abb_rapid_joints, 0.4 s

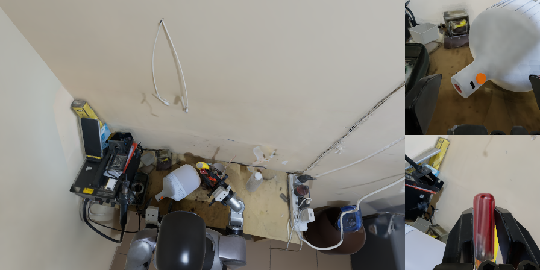R joints -2 -2 -3 -30 -1 -6 49, 259 -33 232, 59 77 25, 63 -63 45, 18. L joints 52 13 -8 -43 -5 -1 -3, 167 148 86, 95 -11 -30, -11 -99 0, 81. Camera -27 -43 1038, 49 3 -87, 8 -100 1
T_ROB_R: MoveAbsJ [-2.1,-2.0,-3.0,-30.2,-0.7,-6.2,48.7], vmax, fine, tool0;
T_ROB_R: g_MoveTo 17.7;
T_ROB_L: MoveAbsJ [52.0,12.7,-8.0,-43.1,-4.8,-1.2,-3.4], vmax, fine, tool0;
T_ROB_L: g_MoveTo 81.4;

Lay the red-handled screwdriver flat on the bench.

T_ROB_R: MoveAbsJ [-8.8,-7.4,-4.7,-40.2,6.1,12.4,53.4], vmax, fine, tool0;
T_ROB_R: g_MoveTo 0.0;
